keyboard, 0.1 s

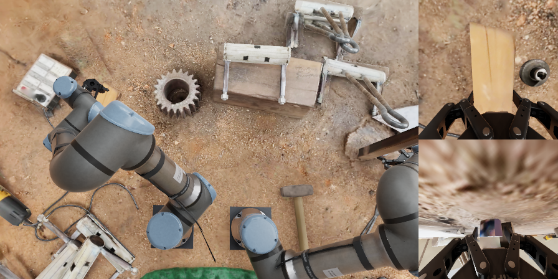R 708 1209 224, -61 57 54, -66 0 -75, 69. L -485 1217 382, 1 100 -2, 94 -2 -35, 87. Camera 1235, -1 98 22, 100 1 0

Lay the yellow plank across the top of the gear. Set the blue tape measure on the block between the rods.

R> r1 x37 L> r1 x22
